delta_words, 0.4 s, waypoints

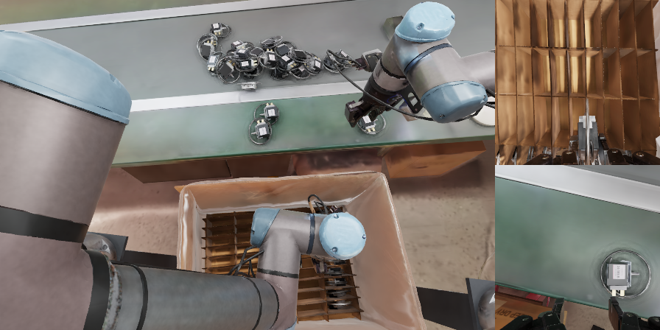R 279 638 376, 0 100 -1, 96 0 27, 52. L 134 768 50, 0 100 0, -9 0 100, 24. Camera 737, -6 93 36, 100 6 0

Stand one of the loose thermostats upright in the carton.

R right 6 down 3 away 3 tipaway 0 L right 6 down 1 near 6 tipaway 0 close 23
